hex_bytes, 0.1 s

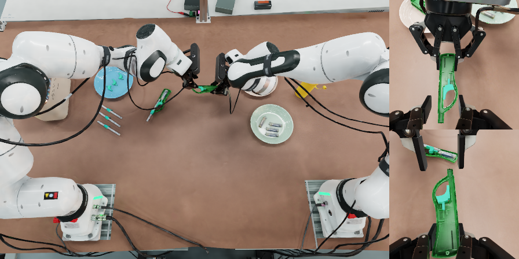R 68 972 538, -56 83 4, 7 0 100, 38. L -16 909 537, 44 90 0, 1 0 -100, 46. Camera 1050, -2 95 32, 100 2 0

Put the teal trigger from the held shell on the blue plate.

800800800800800800FE980880181C8008008007BC
